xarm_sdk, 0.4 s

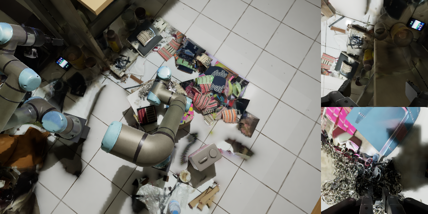R 393 -208 65, -1 0 -100, -82 57 1, 18. L 381 355 432, 49 -2 -87, 2 100 -2, 88. Camera -5 -314 1349, 22 7 -97, 30 -95 0
right.set_servo_cartesian([393.0, -208.2, 64.7, 179.7, -0.1, -125.0])
right.set_gripper_position(170)
left.set_servo_cartesian([380.6, 354.9, 432.2, -178.9, 29.4, 179.6])
left.set_gripper_position(850)

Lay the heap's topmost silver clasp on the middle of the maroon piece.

right.set_servo_cartesian([393.0, -208.4, 64.5, 179.6, -0.1, -125.0])
right.set_gripper_position(0)
